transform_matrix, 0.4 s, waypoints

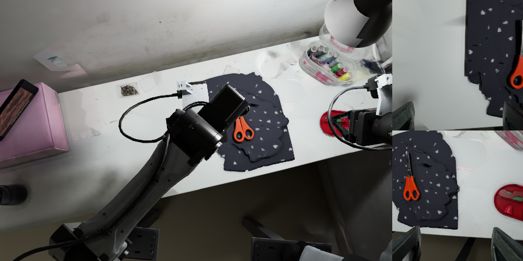R 336 -278 214, 33 38 -87, 24 -92 -31, 60. L 297 49 173, 26 7 -96, 23 -97 -1, 75. Camera 175 37 910, 15 1 -99, 8 -100 0
right matrix: 0.915 0.240 0.325 0.336 0.107 -0.920 0.378 -0.278 0.389 -0.311 -0.867 0.214; gripper: 0.060
left matrix: 0.939 0.226 0.258 0.297 0.215 -0.974 0.070 0.049 0.267 -0.010 -0.964 0.173; gripper: 0.075

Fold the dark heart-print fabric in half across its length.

left matrix: 0.922 0.219 0.319 0.285 0.204 -0.976 0.080 0.088 0.328 -0.009 -0.944 0.205; gripper: 0.080
